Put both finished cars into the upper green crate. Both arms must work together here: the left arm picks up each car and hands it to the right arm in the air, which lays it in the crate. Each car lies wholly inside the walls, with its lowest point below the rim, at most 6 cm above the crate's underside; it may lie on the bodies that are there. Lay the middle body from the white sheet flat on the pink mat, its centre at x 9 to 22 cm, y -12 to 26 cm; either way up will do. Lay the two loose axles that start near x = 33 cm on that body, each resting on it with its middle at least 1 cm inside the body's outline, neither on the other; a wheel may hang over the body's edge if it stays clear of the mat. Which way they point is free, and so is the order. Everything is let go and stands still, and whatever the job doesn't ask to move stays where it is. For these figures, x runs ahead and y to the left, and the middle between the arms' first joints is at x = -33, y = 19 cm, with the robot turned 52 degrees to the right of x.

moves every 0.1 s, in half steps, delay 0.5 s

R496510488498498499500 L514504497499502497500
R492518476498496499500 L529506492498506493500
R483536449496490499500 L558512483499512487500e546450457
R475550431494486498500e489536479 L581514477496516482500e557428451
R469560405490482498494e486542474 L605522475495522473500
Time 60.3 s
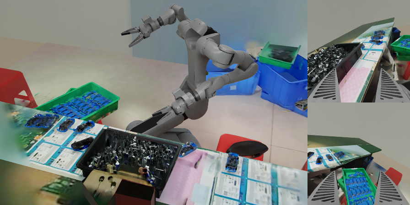C534 R451706733413536466456472585119e560725804 L502764594415542468479529593119e650723663

R466574391489482496494 L619522468496524471500
R465574387491482496494 L621516456497520469495
R460568391493482497500 L620514447499514468495
R458566390495482496495e436500500 L615506438504508467494
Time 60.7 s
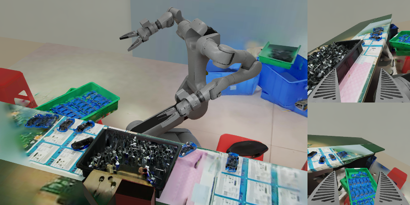C534 R448713726415537462451474584119e558729802 L511766590416547471486532594119e654717660

R454564389496484494500e416484507 L609500430506506468500
R451562390498486495496 L600488422507500469500
R447558390500488496500 L595480416510496467500e513466402
R442550393501490496495 L580480423511494470500e506460398
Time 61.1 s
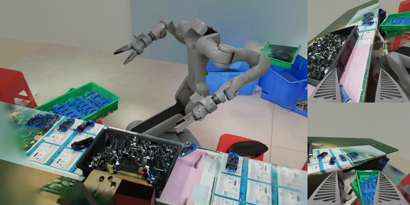C534 R441729705422537449440482578111e552737797 L535769582425563481507536593115e661703654

R435538394501492496500 L565478428512494474500
R428526396503494497495 L546486451511496483495
R441490435 L520496480505498491495
R443492425500498500500 L513496488505498493500
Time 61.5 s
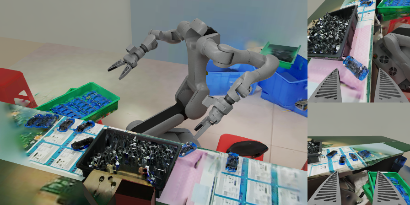C534 R435746681432541439431489571106e536737795 L558768566442580485517530594111e665694641

R448534399504496491500 L510498491
R436532380504496489500 L505500498
R434526375502498488494
R438530374505500487494
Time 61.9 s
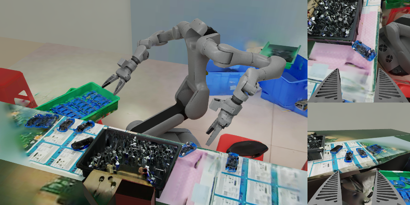C534 R426760661438547437426492567099e513737785 L569764554455589488517521596107e666687626

R449530385505500487495
R456524396504498489500
R470514425502498490500
R478506449502500494500
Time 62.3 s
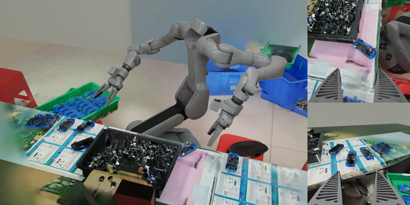C534 R417769642444554437424496565097e499744764 L571764552457590489517520597105e665685623

R490502475
R500500489
hold
hold
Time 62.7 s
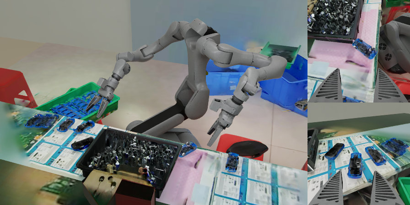C534 R407777621450561439424501564091e490743740 L571764552457590490517519597105e665685623

hold
hold
hold
R487518482 L491504507500494500500
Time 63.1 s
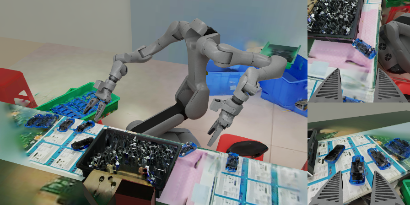C534 R406777617450562440424502565091e488741733 L571764552457590490517519597105e665685623

R473536464 L480510514501488503500
R467534456 L460518528502476505500
R467528458500502500500 L445522537504464508500
R472522466 L439526543507452511494
R479516471 L437526543507446515494
R485508482 L443520532508442520495
R492504488 L457522524508432520500
R496500494500500500493 L469524527511426521500
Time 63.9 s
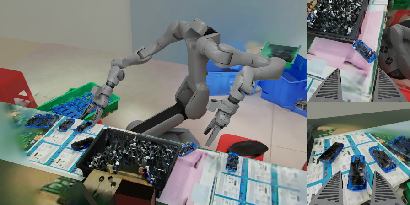C534 R401785611451563440424501564091e487740728 L566767556458589486503517598105e665690623

R499498497500500500493 L477522528515420523500e511476545
R499496497498500499486 L488518527516426521500e513470545
R500498500498500499486 L502516522515432516500e511474545
R498496499500500500486 L517512513514448509500e508482535
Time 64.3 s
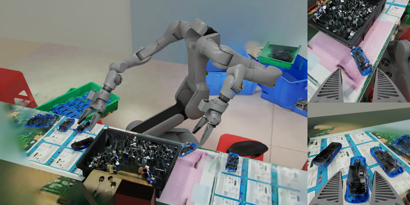C534 R397789606451564441424501565091e487738722 L556771562454586478476512596098e664701622

R498492499500500500486 L518508504507470503500e505488521
R498492499500500500486 L507502498500490500500
R500496500500500500486
R500496500498500499486
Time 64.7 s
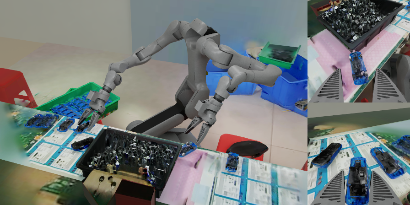C534 R397789606451564441424501565073e487738721 L550773564452582469452505588098e664700625

R498496499498500499493
R498498499498500499493
R501496498498500499493
R498496499
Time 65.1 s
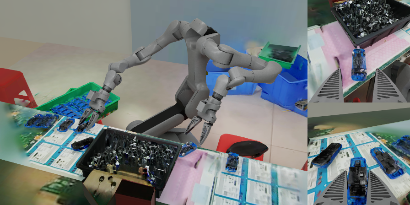C534 R397788606451564441424501564060e486737721 L553775566456582465437500578098e665698629

hold
hold
hold
hold
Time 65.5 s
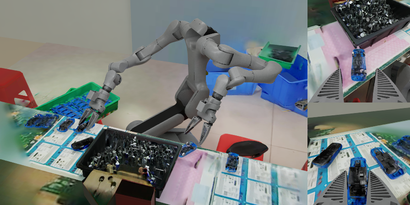C534 R397788606451564440423501564060e486737722 L552774566456582465437500578098e665698629

hold
R502492501
R503482503
R510464508
R515452512502498501490
R542454518504486495490
R564462524504476491490
R588474527502466488490
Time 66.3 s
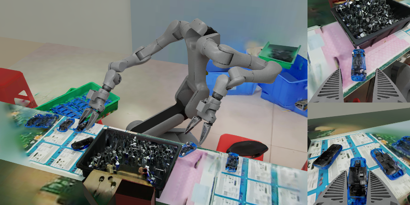C534 R397786605451563440423502564060e486737722 L552774566455582464437500578098e665698629

R610490531503458486490
R622502527501452485490
R626508522501452485490
R624508510500454489490
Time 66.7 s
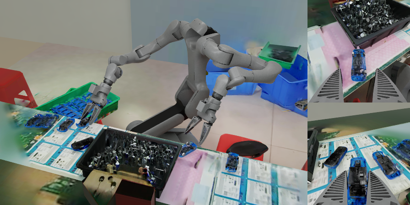C534 R404778608457565437420504559060e484735726 L552774566456582464437500578098e665698629

R624504495496456492490
R625504479493456495490
R623502467492456499490e496494500
R621502451490458503490
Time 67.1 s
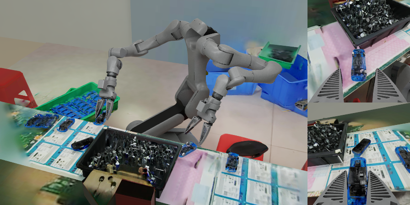C534 R428776611486568428406514532060e480732737 L552774566456582464437500578098e665698629

R617500439489458507490
R618502431490458509490
R613504425489456513490
R608506423490458515490
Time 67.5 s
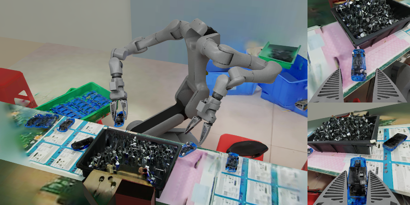C534 R454777609514566426402521500060e479730741 L552774566456582464437500578098e665698629

R602510423494460517490
R581520438494466515490
R559526450495474513490e521506437
R531532473499486508490e520512463
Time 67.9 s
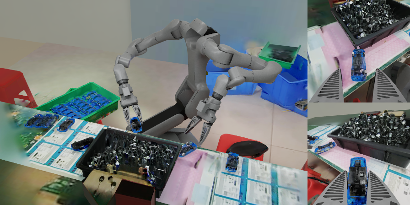C534 R478779598533562429406515470060e479730734 L552774566456582464437500578098e665698629

R524534488499494502490
R511528500
R507522503
R504514501502500501526
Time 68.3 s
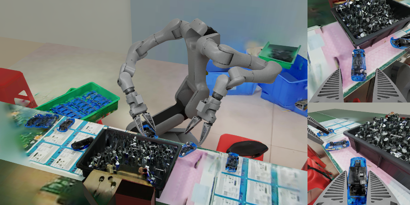C534 R495782584544563436416504446060e480729721 L552774566456582464437500578098e665698629

R504512501502500501526
R504508501502500501518
R501510503
R501510503
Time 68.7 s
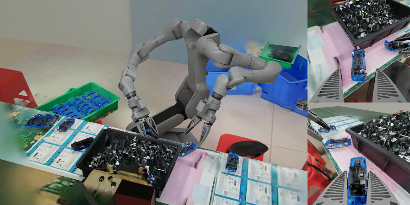C534 R498786582545563437418501443060e483731716 L552774566456582464437500578098e665698629

R501510503
R501506503
R501504503
hold
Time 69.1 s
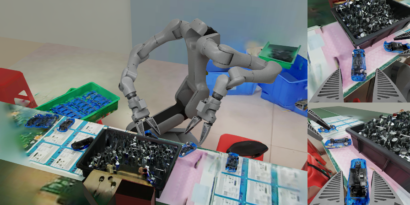C534 R498786582545563437418501443084e483731716 L552774566456582464437500578098e665698629

hold
hold
hold
hold
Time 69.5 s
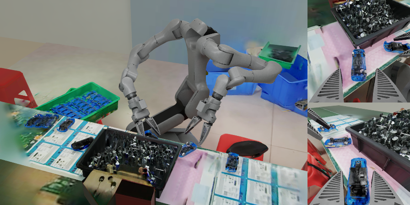C534 R499787582545563437418502443085e483731716 L552774566456582464437500578098e665699628

R497492503 L486522491501504498500
R493484506 L473544481500506496500
R486464516 L465548474499506497500
R478442524498502499500 L465544474
R464428540498514495500 L472534479e486510452
R454424555497524490500 L478526485e489498460
R440432576496538488500 L488518491501500498494
R434440591497548484500 L493510495501500498494
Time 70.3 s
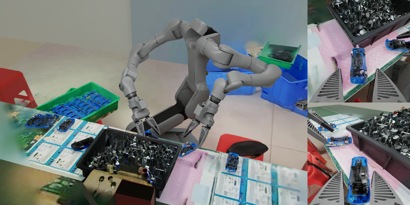C534 R498787583545564438418502443085e482731718 L550781564457583466439501579098e663702622

R437454607499548485505 L494504500500502500486
R441462612499544487505e542532610 L496502500499500502486
R441470617499536491500e540518605 L496500499499500502486
R448480617503528493500 L496496500501500503486
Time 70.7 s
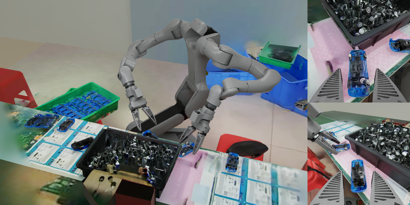C534 R491772591540560431412504453085e479729729 L545787560456583466440501580096e661705614

R443480619503518499500 L496494499500500500486
R440480621503510503500 L496492499500500500486
R444484622505498510505 L496494500502500501486
R445488625505488515505 L497496501502500501486
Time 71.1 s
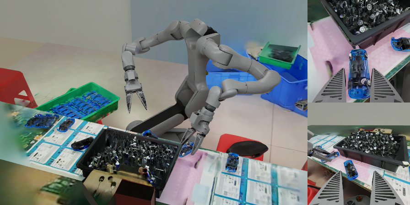C534 R477759611520555419402511484089e483733752 L545789560457583465440502580075e660705613

R447492613504480517500 L497498501500500500493
R451496601504478517500e518464543 L497500501500500500493
R468498569504484512500e512486519 L497500503501502503493
R482500542504488508500 L496498505
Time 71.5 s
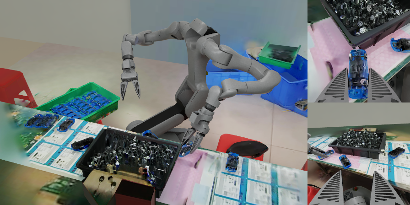C534 R465754634511556418401511494090e489728772 L544788560457583465440502580060e660705612

R493496519500494504500
R496492505
R500494500
R499492497
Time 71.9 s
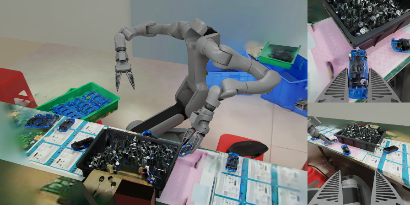C534 R456753655516560422402501481093e493718785 L544788560457583466440502580059e660705612

R499492497
R499492497
R499492497
R500496500
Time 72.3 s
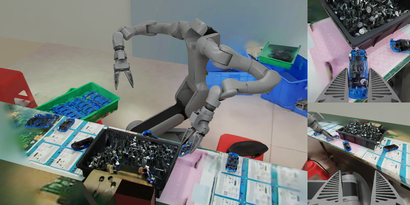C534 R455754660517562423403499478093e494717786 L544787560456583466440501580059e660705613

hold
hold
hold
hold
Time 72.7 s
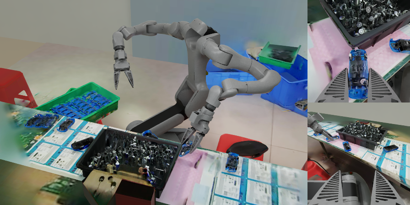C534 R455753659517562423403498477093e494717786 L544787560456583466440501580059e660705613

R510500491501496503500 L505496504
R519502484500494504500 L509490510
R539504463501488509500 L519482524
R553508449503486514500 L525474537
R572504433502482518500e479534454 L515468552501508498490
R583504426502478522500e474538443 L503464561500516500490
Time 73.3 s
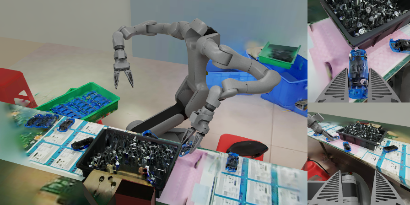C534 R455753659517561423403498477093e494717786 L544787560456583466440501580059e660705614

R593504422500476522500 L469462572497534501490
R591502423498478523500 L446462570494546500490
R578500433498480523500 L418462572491560501490
R573498442497482520500 L400462574488568504490
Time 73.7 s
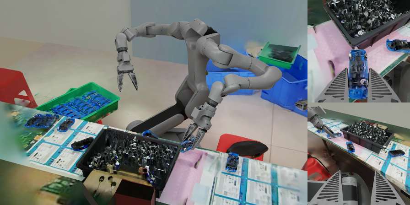C534 R463754651518564425405491469093e491720782 L547782564455582465441502581059e663701618

R548496458496488516500 L394460573488570504490e455474381
R531498473498494510500 L394460571488570504490e439458372
R513498488500498506500 L399466571488572504490
R504498495 L405468571490570505490
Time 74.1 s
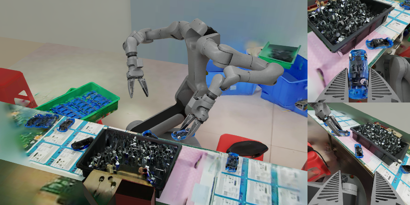C534 R481756637520567429413478455093e487727771 L539774577447581475463505593059e663696617

L410472569490570505490
L417478567490572505490
L439492560490570505490e417484437
L454504553489570507490e423496450
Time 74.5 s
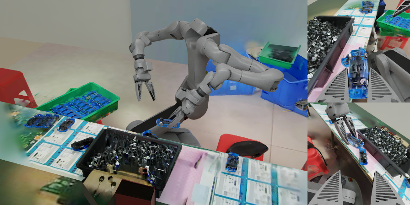C534 R490756630519568429419470450093e485729765 L519766591438579497511513599059e653692596

L468506535490562509490
L484514526491554507490
L498518516494538504490
L505516510497526503490e482514491
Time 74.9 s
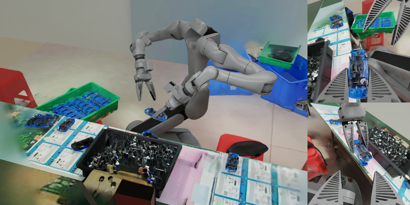C534 R491756630519568429419469449093e485729764 L502761603440577521556522580059e637685578

L505510504499512502490e494518498
L493492497
L494496498
hold
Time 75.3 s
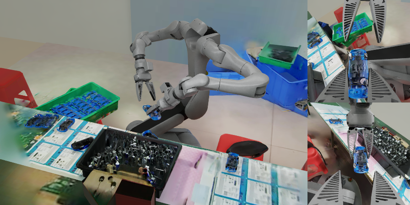C534 R491756630518568429420469449093e485729764 L497763610449577538581530550059e626684571

hold
hold
hold
R504514484
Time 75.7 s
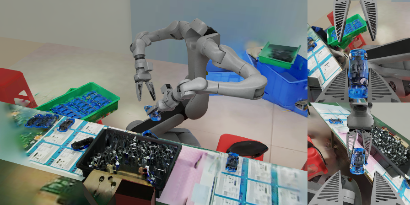C534 R491756630518568429420469449093e485729764 L498765610451577541585531543059e624686570

R509530469500504500500
R514538456498504499496
R518542453
R515538461501502498488
R510528467501502498491
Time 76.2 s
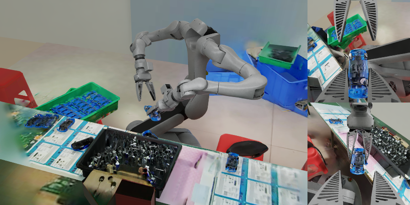C534 R491757629518568429420469449093e485729764 L498765610451577541585531543059e624686570

R506518479501500498486
R502508490500500500486
R500500496498500499486
R501500498498500499486
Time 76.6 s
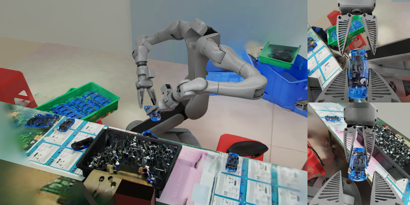C534 R493764621517568428419468451087e486734758 L498765610451577541585531543059e624686570

R503500499500500500486
R503500499500500500486
R503500499500500500493
R503500499500498500493
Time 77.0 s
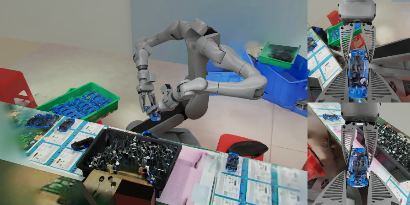C534 R494768618516568429418469452066e486736754 L498765610451577541585531543059e624686570

R501500498500500500493
hold
hold
hold
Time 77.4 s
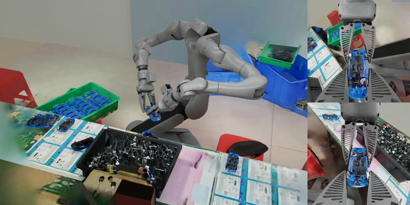C534 R494768617516568428418469452064e486736754 L498765610451577541585531543059e624686570

hold
hold
L503496499500500500514
L503494499500500500512
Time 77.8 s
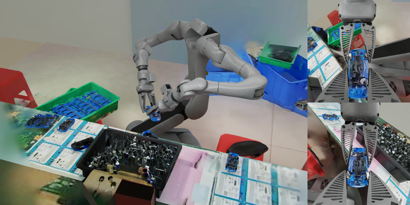C534 R494768617516568428418469452064e486736754 L498765610451577541585531543059e624686570

R500496504 L512482492500500500527
R498494510 L521470484501500498519
R485490524499504497490 L524454477504494501513
R471486536499508497490 L524444470507488505505
R449500556500516496490 L514446467515476510500
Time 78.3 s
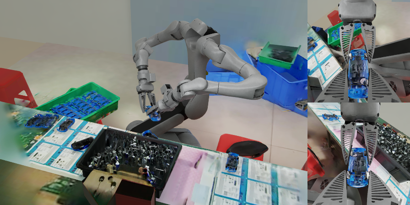C534 R494768617516568428418469452064e486736755 L498765610451577541585531543065e625686570

R430510568498524493490 L502450467524464515500
R408532575499534491490 L493456455529452519500
R401548576500540489490 L493464444533444521500
R398556577500542489490 L508478428532438518500
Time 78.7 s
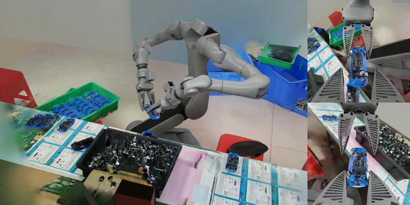C534 R492765620515567427417468453064e487735758 L501757606449576541584532545089e630687573

R398560579500542489490 L521484414531436514500
R400560580498542489490 L542498405531436509500
R400558578498544489490 L557512398530436507500
R402560579500544489490 L575524396527436502500
